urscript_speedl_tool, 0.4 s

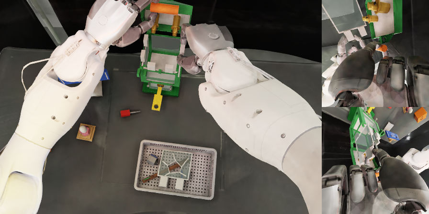R 52 633 346, -28 91 30, -24 23 -94, 22, tips -47 -78 197, -44 -108 197, -25 -77 96, -5 -80 91, 13 -87 82. L -13 572 422, 70 39 59, 7 -87 49, 17, tips -42 82 193, -43 109 194, -25 77 98, -4 79 93, 14 85 83. Camera 950, 0 95 30, 100 0 0

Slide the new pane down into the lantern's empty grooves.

speedl(in_tool([0.003, -0.028, 0.024, -0.01, -0.04, -0.01]), a=5) # right
rq_move(255) # right
set_thumb([0.000, 0.000, 0.000]) # right
set_index([0.000, 0.000, 0.000]) # right
set_middle([0.000, 0.000, 0.000]) # right
set_ring([0.000, 0.000, 0.000]) # right
set_little([0.000, 0.000, 0.000]) # right
speedl(in_tool([0.000, 0.000, 0.000, 0.00, 0.00, 0.00]), a=5) # left
rq_move(255) # left
set_thumb([0.000, 0.000, 0.000]) # left
set_index([0.000, 0.000, 0.000]) # left
set_middle([0.000, 0.000, 0.000]) # left
set_ring([0.000, 0.000, 0.000]) # left
set_little([0.000, 0.000, 0.000]) # left
